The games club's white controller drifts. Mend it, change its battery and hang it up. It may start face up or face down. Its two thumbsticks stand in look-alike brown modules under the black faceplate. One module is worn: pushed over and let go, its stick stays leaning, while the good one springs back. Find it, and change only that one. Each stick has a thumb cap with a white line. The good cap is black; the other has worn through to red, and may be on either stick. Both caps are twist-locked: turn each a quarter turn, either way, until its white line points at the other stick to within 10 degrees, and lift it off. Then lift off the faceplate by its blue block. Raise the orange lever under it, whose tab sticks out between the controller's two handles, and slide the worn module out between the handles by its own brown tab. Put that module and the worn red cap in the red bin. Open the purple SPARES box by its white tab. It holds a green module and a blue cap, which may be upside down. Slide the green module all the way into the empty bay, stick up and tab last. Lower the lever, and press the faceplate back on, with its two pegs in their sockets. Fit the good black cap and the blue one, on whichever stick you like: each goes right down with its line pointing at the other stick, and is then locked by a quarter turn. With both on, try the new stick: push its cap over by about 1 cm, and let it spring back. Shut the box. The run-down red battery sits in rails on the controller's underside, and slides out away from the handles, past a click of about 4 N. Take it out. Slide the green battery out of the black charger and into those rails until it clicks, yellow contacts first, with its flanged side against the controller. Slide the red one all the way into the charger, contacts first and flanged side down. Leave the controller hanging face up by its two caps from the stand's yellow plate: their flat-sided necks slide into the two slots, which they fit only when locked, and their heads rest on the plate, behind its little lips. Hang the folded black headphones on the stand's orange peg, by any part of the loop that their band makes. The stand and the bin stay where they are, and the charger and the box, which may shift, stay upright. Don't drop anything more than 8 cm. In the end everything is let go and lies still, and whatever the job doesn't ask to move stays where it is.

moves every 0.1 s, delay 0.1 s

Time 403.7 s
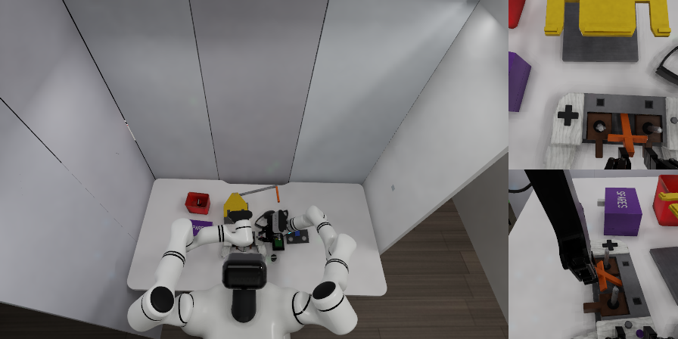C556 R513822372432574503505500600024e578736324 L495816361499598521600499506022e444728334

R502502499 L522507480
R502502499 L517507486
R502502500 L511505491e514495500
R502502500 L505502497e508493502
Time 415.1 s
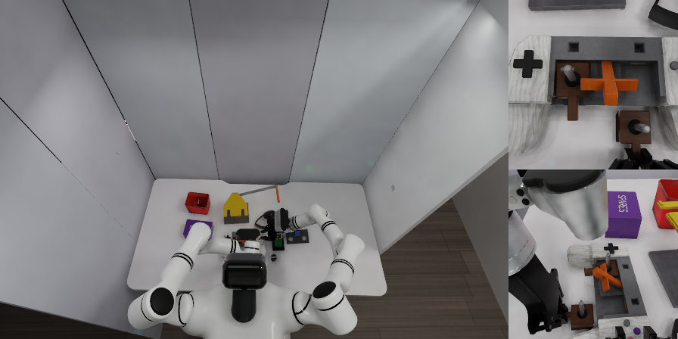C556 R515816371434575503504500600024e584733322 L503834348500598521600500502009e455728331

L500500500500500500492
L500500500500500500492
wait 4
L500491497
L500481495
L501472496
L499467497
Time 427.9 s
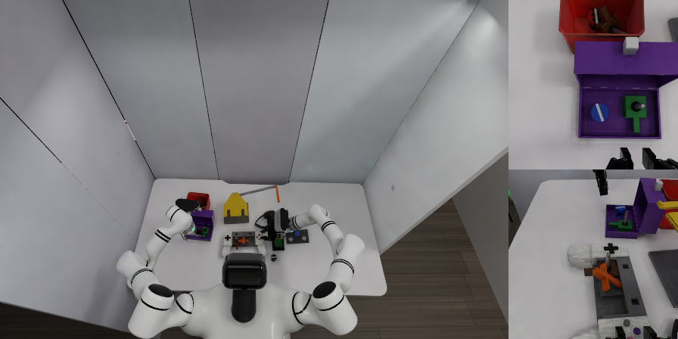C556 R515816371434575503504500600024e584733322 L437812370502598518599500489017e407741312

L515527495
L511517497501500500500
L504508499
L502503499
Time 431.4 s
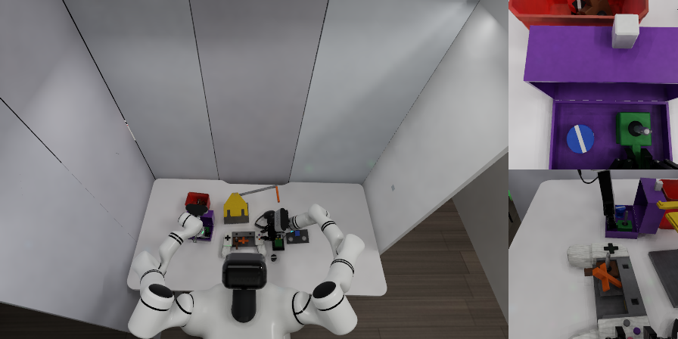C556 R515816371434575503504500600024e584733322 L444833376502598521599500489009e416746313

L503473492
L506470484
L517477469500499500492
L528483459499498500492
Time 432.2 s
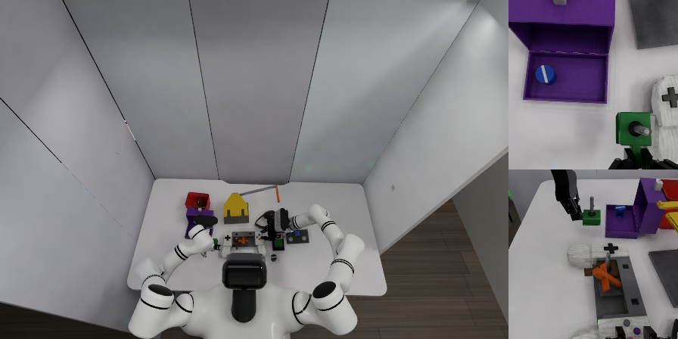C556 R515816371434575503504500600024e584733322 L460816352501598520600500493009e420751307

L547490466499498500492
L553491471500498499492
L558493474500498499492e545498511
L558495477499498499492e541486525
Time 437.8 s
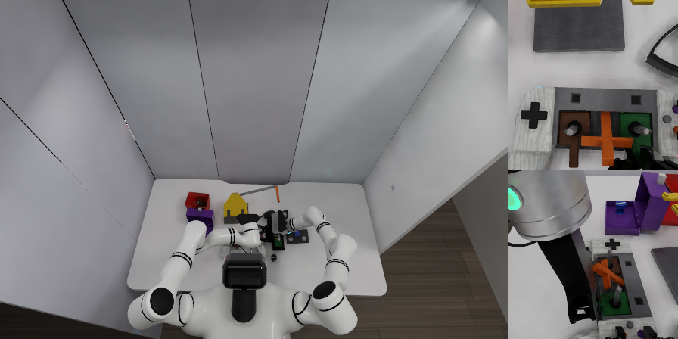C556 R513822372433574503504499600024e579736323 L502827361500598519600500503010e454728332

R502502499 L500500501500500500514
R502502499 L500500500500500500513
R502502499 L500500499500500500508
R502502499
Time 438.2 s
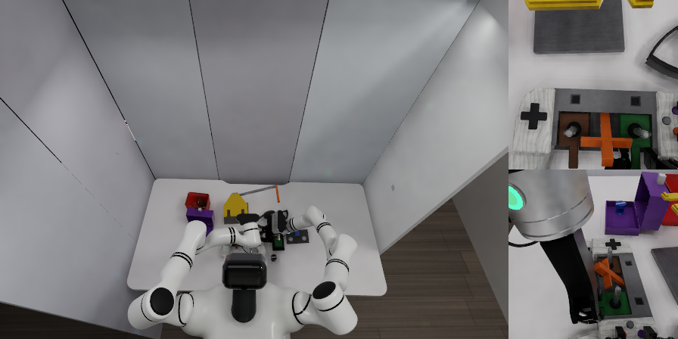C556 R513822372433574503504499600024e578736323 L502827362500598519600500503022e454728332

R502502499 L500493495
R502502499 L500485492
R502502499 L500481488e494486508
R502502499 L499481484e494485508
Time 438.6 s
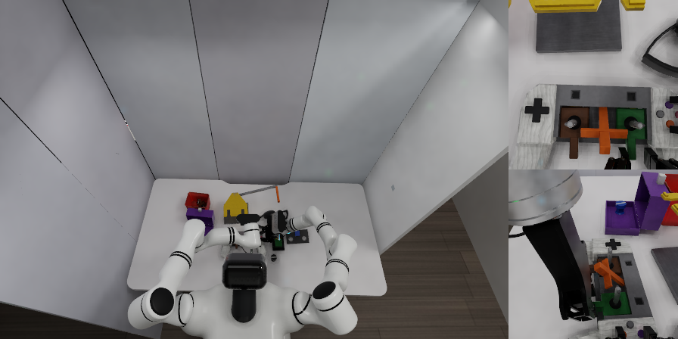C556 R513822372433574503504499600024e578736323 L502823359500598520600500503022e453726333

R502502499 L499486487
R502502499 L499492491
R502502499 L499497495
R502502499 L500499498
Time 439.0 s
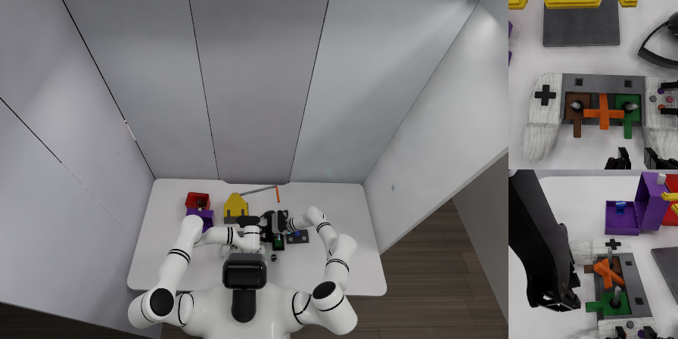C556 R513822372433574503504499600024e578736323 L502818355500598520600500503022e452722335

R502502499
R502502499
R502502499 L500501498
R502502499 L500501498
R502502499
R502502499
R502502499
R502502499
R502502499
R502502499
R502502499
R502502499 L487505500500500500492
R502502499 L475510499500501500492
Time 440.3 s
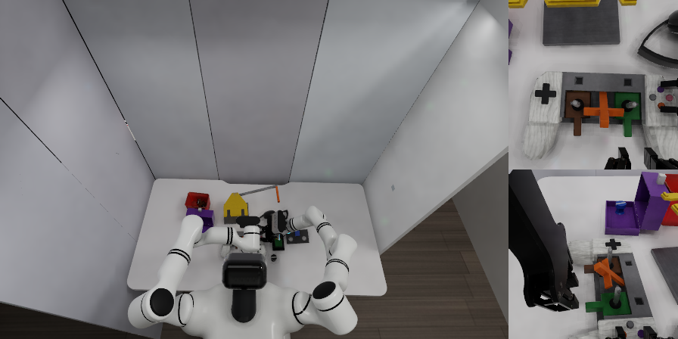C556 R513822372433574503504499600024e578736323 L502818354500598519600500503021e451722335

R502502499 L467513501501500500488
R502502499 L468513502501500500492
R502502499 L473513502500501500492
R502502499 L479512502500500500495
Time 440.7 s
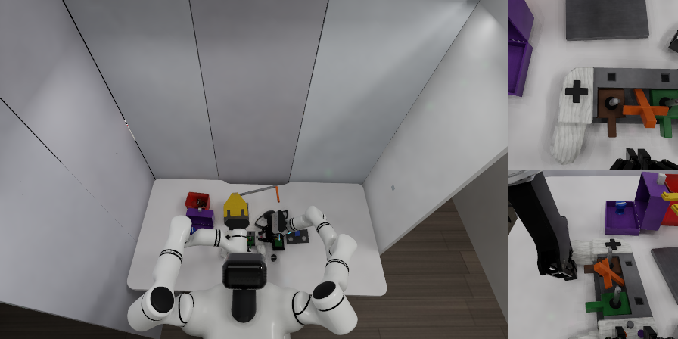C556 R513822372433574503504499600024e578736323 L490823354500598519600500501003e441725335

R502502499 L487512503
R502502499 L493512503
R502502499 L497508504
R502502499 L499503504e497505497
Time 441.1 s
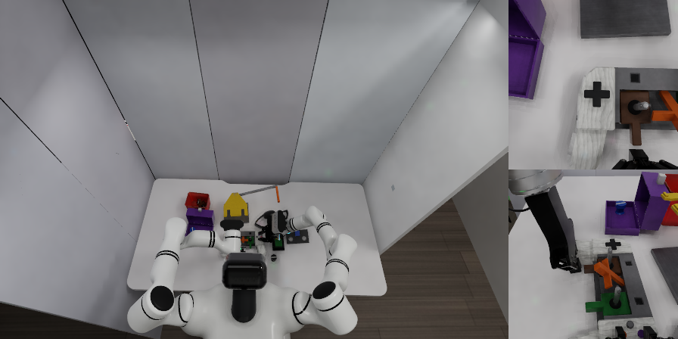C556 R513822372433574503504499600024e578736323 L485828355500598519600500502000e436727334

R502502499 L500501505e498504498
R502502499 L499501505
R502502499 L500500503
R502502499 L501499502
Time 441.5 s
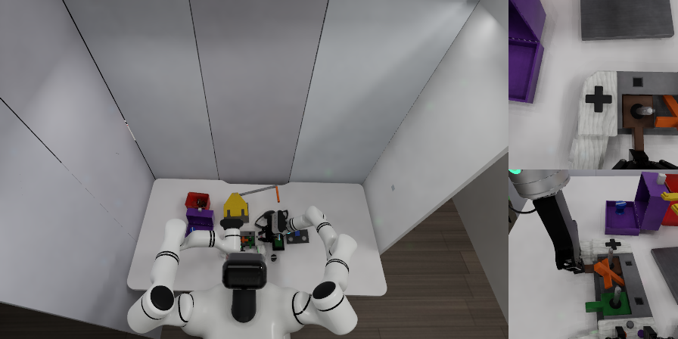C556 R513822372433574503504499600024e578736323 L485828356499598519600500502000e436728334

R502502499 L503492499
R502502499 L504485495
R502502499 L507476496
R502502499 L509470500
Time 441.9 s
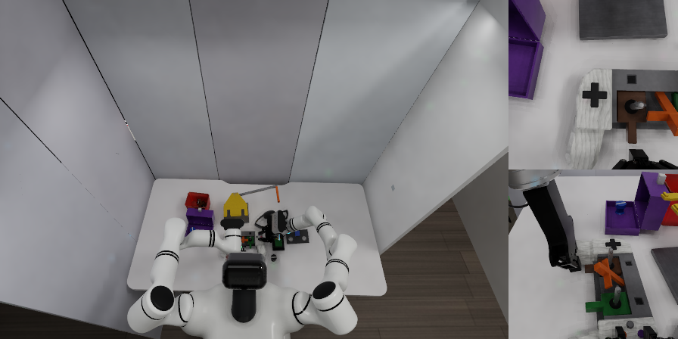C556 R513822372433574503504499600024e578736323 L486826355500598519600500502000e436727334

R502502499 L508475502
R502502499 L505484502
R502502499 L501492501e499500500
R502502499 L501497501e498502499
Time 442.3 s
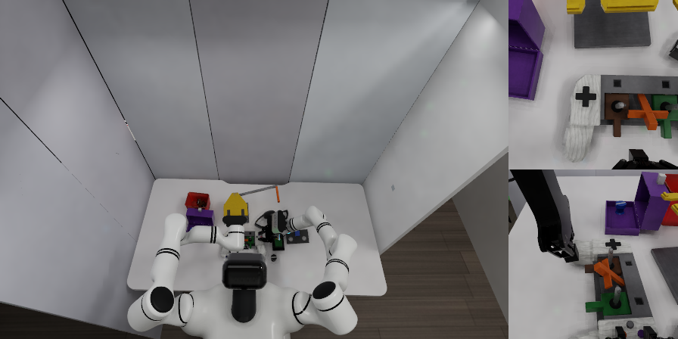C556 R513822372433574503504499600024e578736323 L489816355500598519600500502000e438723336

R502502499
R502502499
R502502499
R502502499
R502502499
R502502499
R502502499
R502502499
R502502499
R502502499
R502502499
R504496499 L505494506
R506490499 L510489513
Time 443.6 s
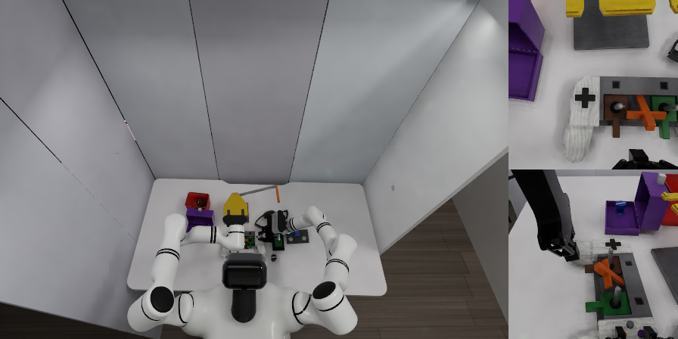C556 R513822371433574503504500600024e579735323 L489815355500598519600500502000e438723336

R506485502499501500500 L511489529
R506484503 L508492540
R503489502 L505502529
R502495502 L503512511
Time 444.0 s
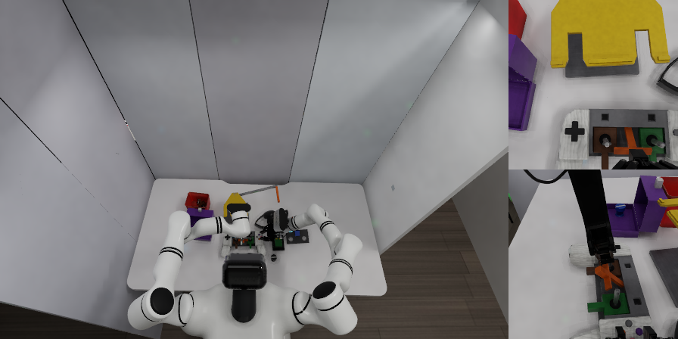C556 R515817371434575502504501600024e582733323 L493812367499598520600500501000e443720337

R500498501 L502515496
R500498501 L500513491
R500498501 L501512488
R500498501 L501512489
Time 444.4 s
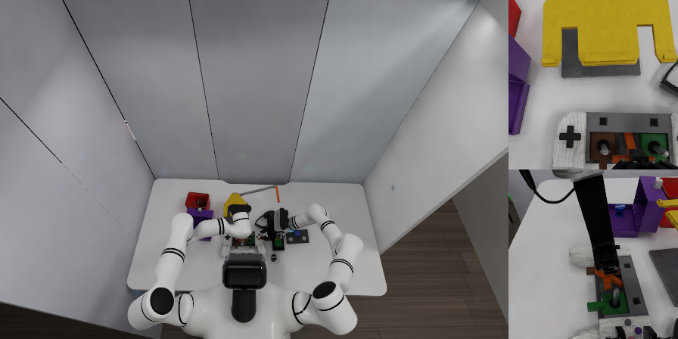C556 R515817371434575502504501600024e583733323 L493817367500598520600500502000e445722336

R499498501 L500514490
R499498501 L500515492
L500513494
L500510496
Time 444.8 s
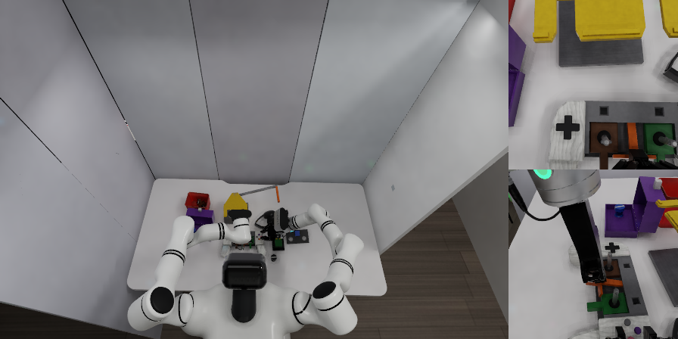C556 R515817371434575502505501600024e583733323 L493822364500598520600500501000e445725335

L500508498
L500507499
L499504499
L499502499
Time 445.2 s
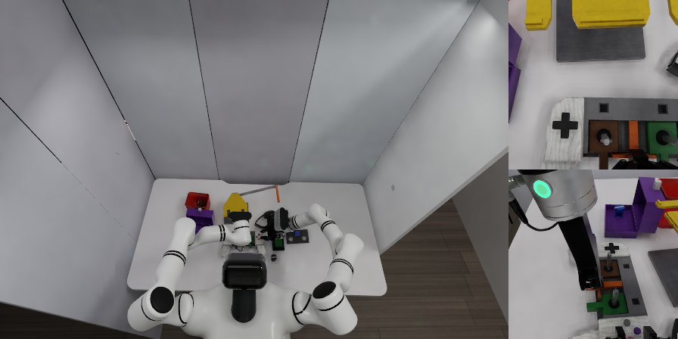C556 R515817371434575502505501600024e583733323 L494825363500598520600500502000e445727334

L499493496
L499486493
L499479490
L499476488
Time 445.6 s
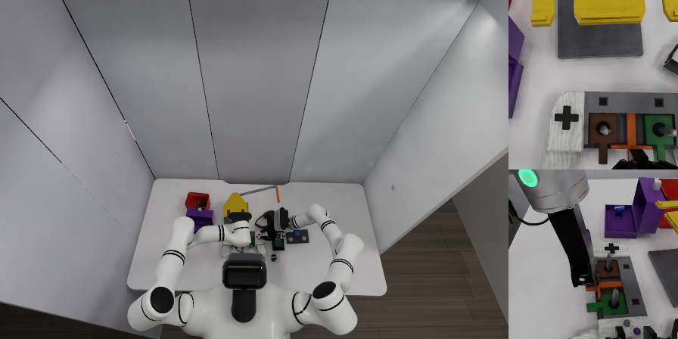C556 R515816371434575502505501600024e583733323 L494822361500598519600500502000e444725335

L499482490
L498488494
L499494497
L500497500
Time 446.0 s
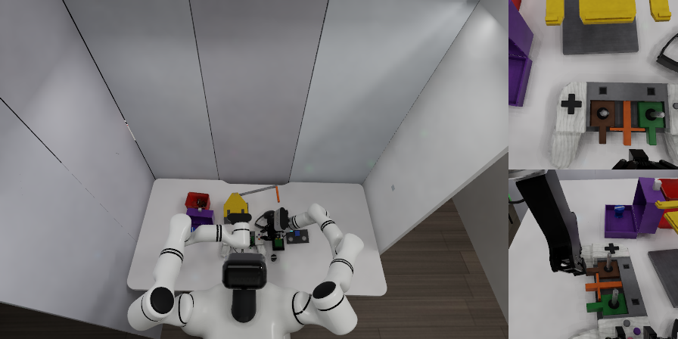C556 R515816371434575502505501600024e583733323 L494815357500598520600500502000e442723336

hold
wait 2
R508502499498506498500 L490496500499501498514
R515503499496512495500 L481494500498501495507
R531509497494522490500 L462489501496499492509
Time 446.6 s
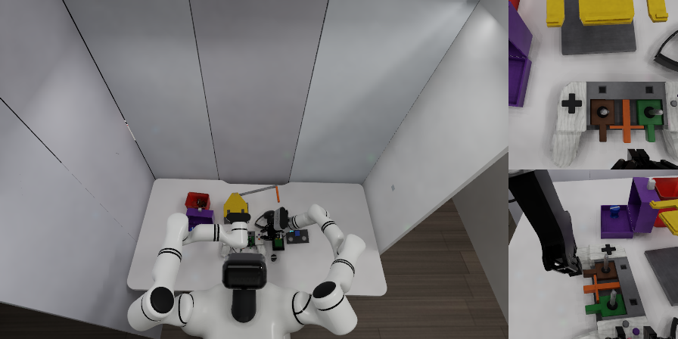C556 R516816371435576505511503599024e586732321 L492814356503598519600498500005e437722336

R541510498492531487500 L450485501495500490500
R548510498494533488505 L441484503495499489513
R547508501496533489505 L441484502494498489510e427493465
R546508499497534490505 L441484501494498489514e438493460
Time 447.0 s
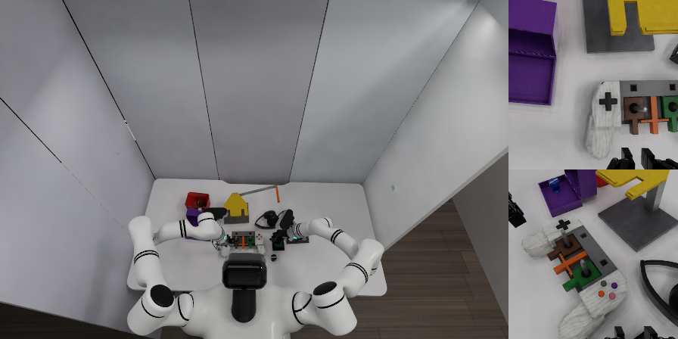C556 R531820369453586520555511583027e598727314 L475807356519598511598482497017e411718330

R544506500500534491500e514505476 L442486498493498489510
R545508497501536493500e509524464 L447487498493497491512
R545511493501537494500 L454488499494497492508
R538511491502532496505 L469492498496498494506
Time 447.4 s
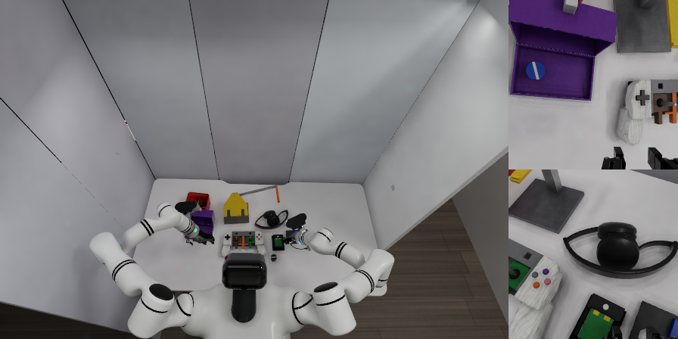C556 R549822370478590537591504542031e603728305 L454801357533594502594467498033e392715317

R530509493504527497505 L479496498497498497500
R520507494503519499500 L492498498
R509505495502511500500 L497500500
R503502498501505500500e494510490
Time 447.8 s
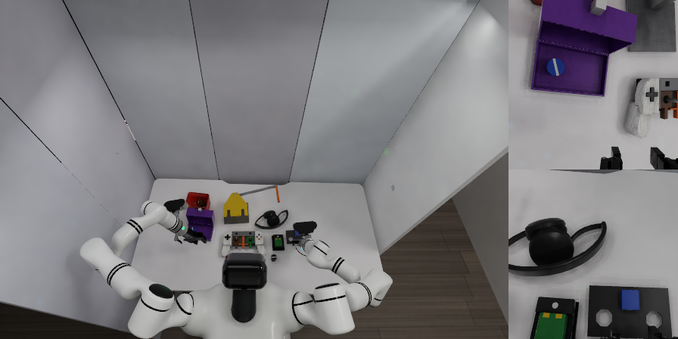C556 R561825368496589546600500509035e601738294 L447799356537593500593463500037e388713312

R499501498
R498501498
R498501498
R498500499
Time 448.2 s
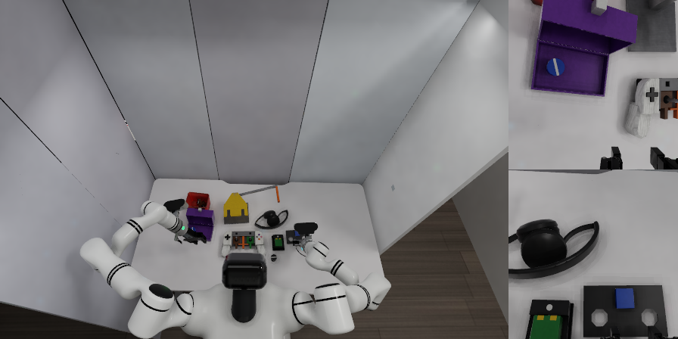C556 R562825368498589546600499506035e600740292 L447799356537593500593463500037e388713312

R498500499
hold
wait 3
R499501510
R499501519
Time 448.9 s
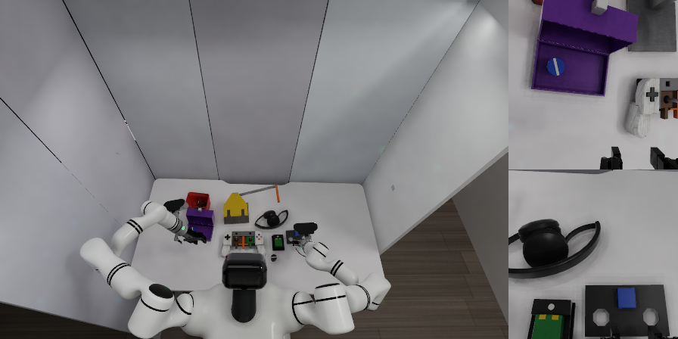C556 R561825368498589546600500506035e600740292 L447799356537593500593463500037e388713312

R498499517
R497501514
R498504515
R497502516
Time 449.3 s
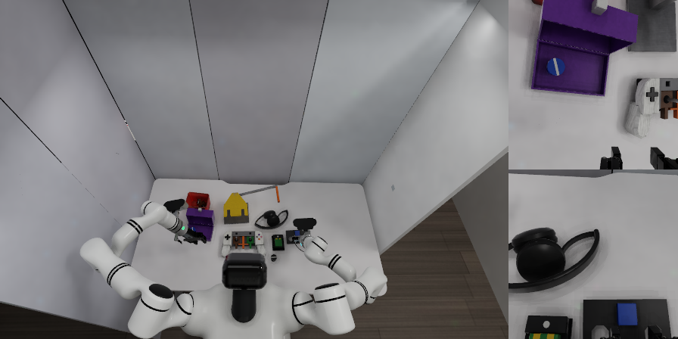C556 R561827374498589546600499506035e598740297 L447799356537593500593463500037e388713312

R496501513
R497501510
R498502507
R499504505
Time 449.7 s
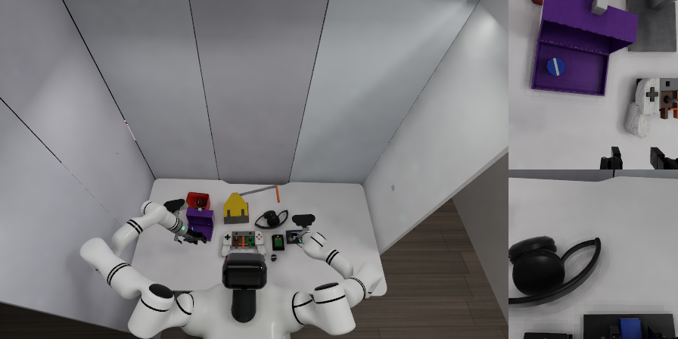C556 R561828378498589546600499506035e596740300 L447799356537593500593463500037e388713312

R499505504
R499505504
R498505504
R499503503
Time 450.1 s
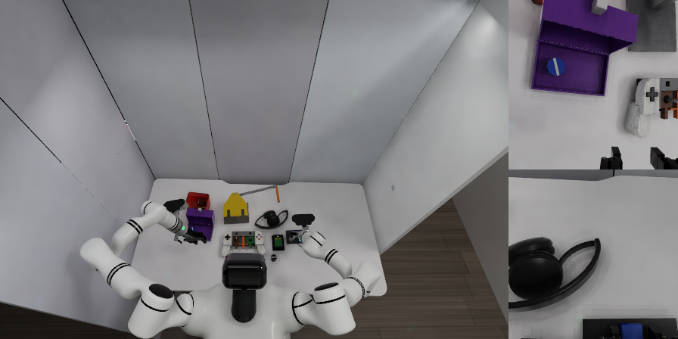C556 R561830380498589546600500506035e595741301 L447799356537593500593463500037e388713312

R498501502
Re498503498
R499500501500500500465
R501501500500501500465
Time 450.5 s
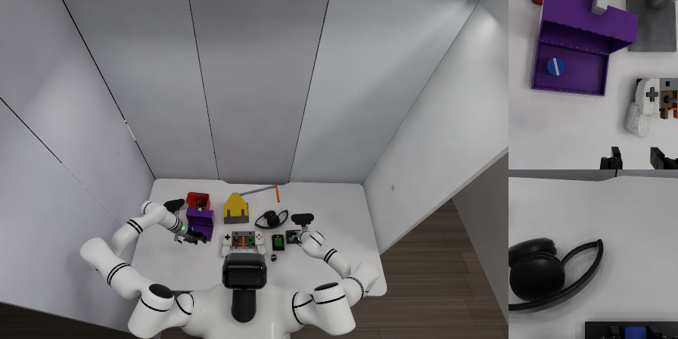C556 R560830380497589546600500506029e594742301 L447799356537593500593463500037e388713312

R502501500500500500478
R501501500500500500478
R501501499500500500478
hold
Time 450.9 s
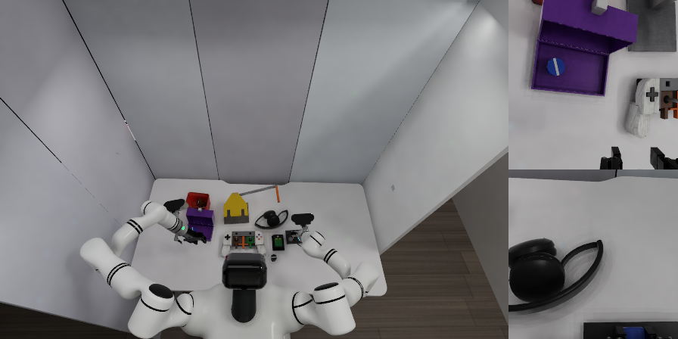C556 R560830380497588547600500506023e594742301 L447799356537593500593463500037e388713312

hold
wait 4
R495486499
R489471498498501500490
R471461502498500500490
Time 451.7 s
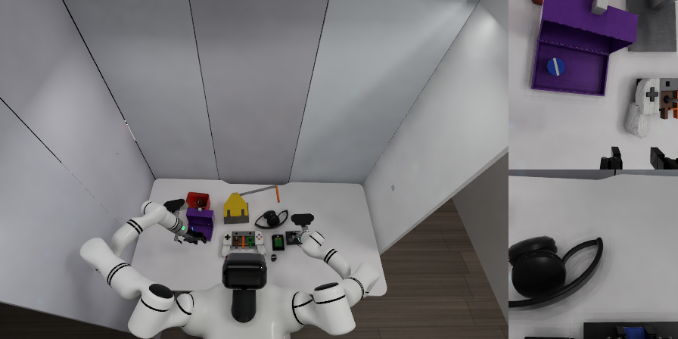C556 R560829379498589545600500506023e594742301 L447799356537593500593463500037e388713312

R459460502497500500490
R447461501496499501490
R444462500496499500490e460502535
R440467499496499500490e451503533
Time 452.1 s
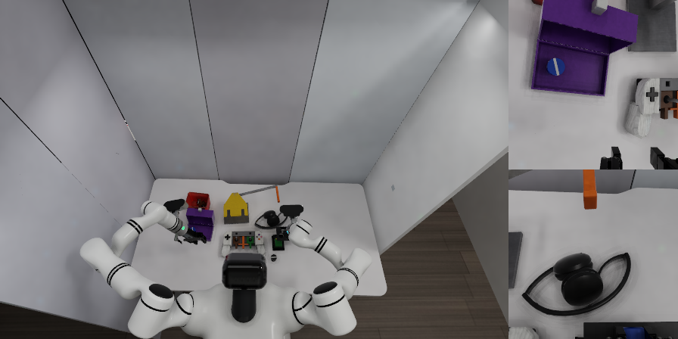C556 R544812378499592539600499503023e587739314 L447799356537593500593463500037e388713312

R437474497496499501490
R437484497495500501490
R436491497495500501490
R432499496495499501490
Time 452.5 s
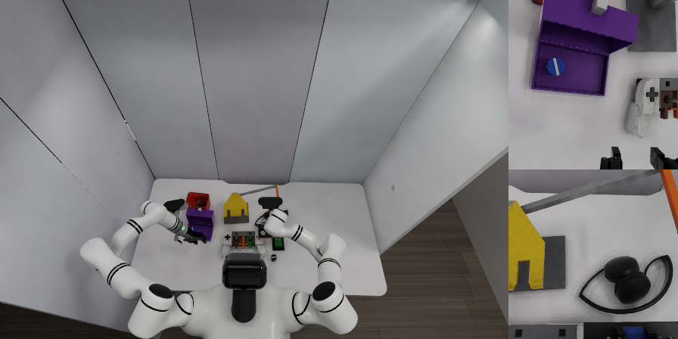C556 R522804377500595532600499501024e566738326 L447799356537593500593463500037e388713312

R431504495495499500490
R439508495496499501490
R447510496497498501490
R470515497
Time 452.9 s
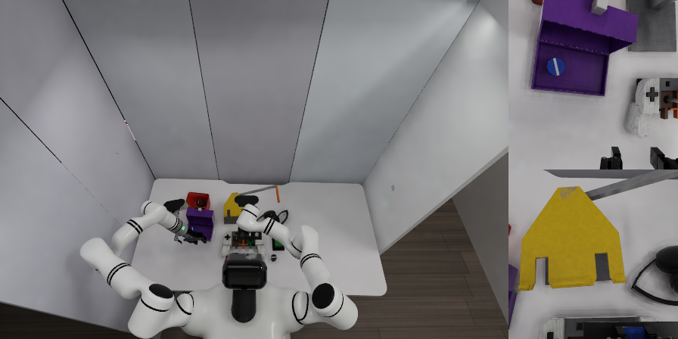C556 R501807376501597525600499500024e546733330 L447799356537593500593463500037e388713312

R483516498
R496520500e498498501
R497521501e500497502
R497509503
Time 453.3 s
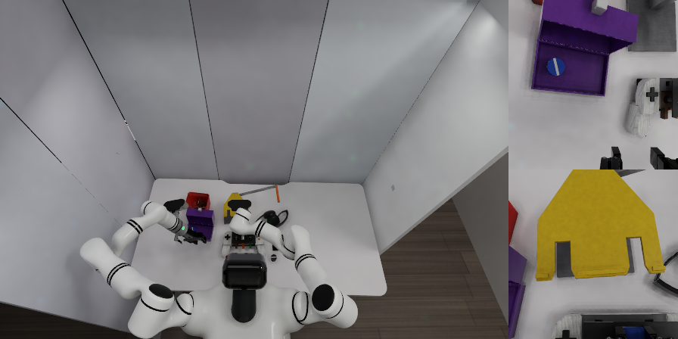C556 R494816375501597523600498501024e539732329 L447799356537593500593463500037e388713312

R496500503
R496498501
R496498501
R497498501
R497498501
R497498501
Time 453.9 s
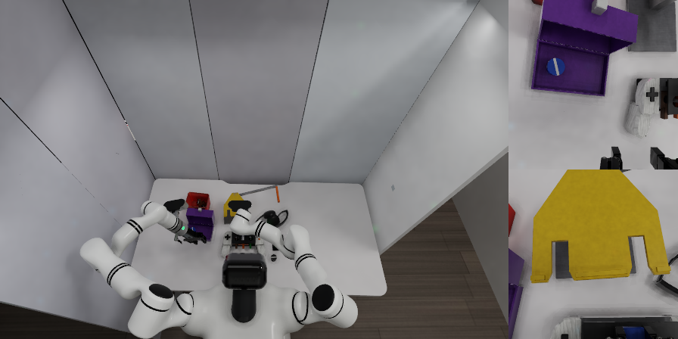C556 R493818375501597524600499501024e539732330 L447799356537593500593463500037e388713312

R498499501
hold
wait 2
R500502500500500501504
R500505500
